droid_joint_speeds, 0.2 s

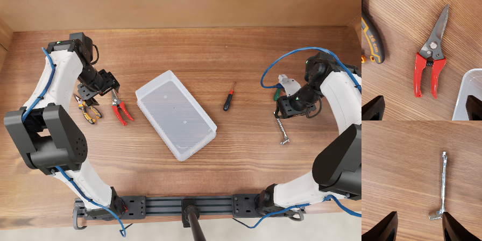R joints -17 102 77 -68 -2 -29, 296 -333 106, -6 6 -100, 19 -98 -7, 42. L joints 7 116 95 -71 3 -29, 375 288 109, -3 -6 -100, 59 -80 3, 77. Camera 62 30 788, 31 -1 -95, -2 -100 0

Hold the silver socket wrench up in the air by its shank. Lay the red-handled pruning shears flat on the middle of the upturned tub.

[-0.10, -0.05, -0.06, 0.06, 0.00, -0.20, 0.56, -0.01, 0.04, 0.08, -0.03, -0.07, 0.07, 0.18]
